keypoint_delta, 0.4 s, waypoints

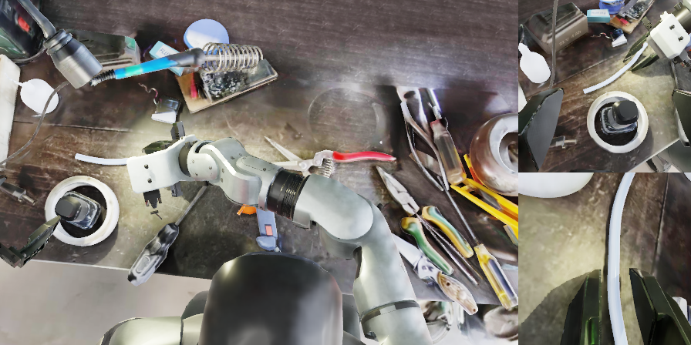R -169 868 169, -70 69 15, -16 -37 92, 20. L -287 701 80, 48 57 66, 81 0 -59, 81. Camera 885, 0 99 17, 100 0 0

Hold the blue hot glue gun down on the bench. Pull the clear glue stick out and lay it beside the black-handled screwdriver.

R574444487495499485500498511 L500500500504500497496500503
